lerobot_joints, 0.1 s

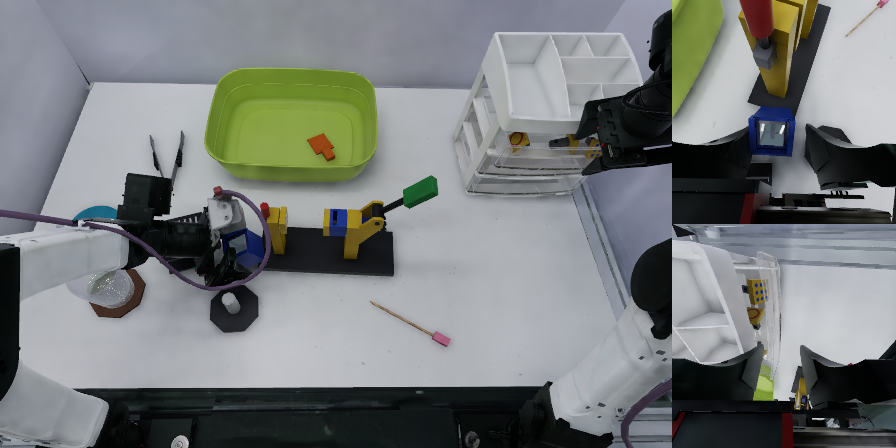R joints -15 113 119 -79 11 72, 402 -421 218, 22 -26 -94, -98 -3 -22, 59. L joints -7 96 42 -5 53 52, 306 153 41, 21 -82 -53, -96 -27 3, 76. Camera -3 6 704, 49 -3 -87, -1 -100 3
{"right_j1.pos": -15.3, "right_j2.pos": 112.6, "right_j3.pos": 118.6, "right_j4.pos": -79.5, "right_j5.pos": 11.0, "right_j6.pos": 72.3, "right_grip.pos": 65, "left_j1.pos": -6.9, "left_j2.pos": 96.4, "left_j3.pos": 41.7, "left_j4.pos": -5.2, "left_j5.pos": 52.8, "left_j6.pos": 51.7, "left_grip.pos": 84}

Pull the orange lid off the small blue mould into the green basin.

{"right_j1.pos": -15.2, "right_j2.pos": 113.0, "right_j3.pos": 113.9, "right_j4.pos": -74.3, "right_j5.pos": 10.8, "right_j6.pos": 72.1, "right_grip.pos": 66, "left_j1.pos": -3.2, "left_j2.pos": 92.0, "left_j3.pos": 45.0, "left_j4.pos": -15.6, "left_j5.pos": 55.4, "left_j6.pos": 56.6, "left_grip.pos": 84}
